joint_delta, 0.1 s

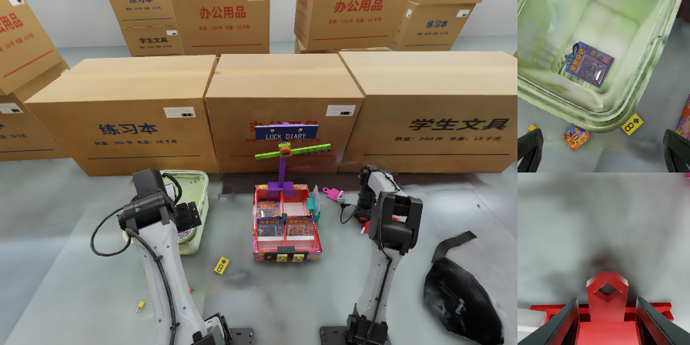R joints -17 133 106 -65 10 -82, 411 -358 16, -7 -16 -98, 90 -43 0, 47. L joints 25 73 87 -78 1 2, 247 313 273, 42 17 -89, 38 -92 0, 95. Camera -71 69 822, 68 1 -73, -1 -100 -2

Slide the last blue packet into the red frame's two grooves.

R500505514467501500467 L500500500500500500501
